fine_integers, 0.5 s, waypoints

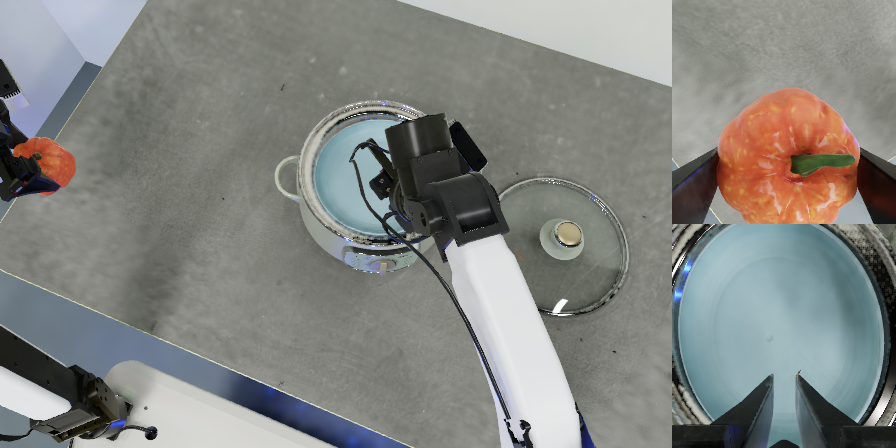R 422 19 167, 36 26 -90, -40 -83 -40, 12. L 277 493 168, 15 -22 -96, -52 -85 12, 76. Camera 144 -5 802, 31 12 -94, 37 -93 0
42246,1940,16742,-26759,6741,-4153,1207,27699,49290,16818,28459,-7783,2977,7648

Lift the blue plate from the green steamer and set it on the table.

38817,-1169,16240,-25594,11540,-1962,1780,27712,49282,16798,28459,-7792,2972,5480
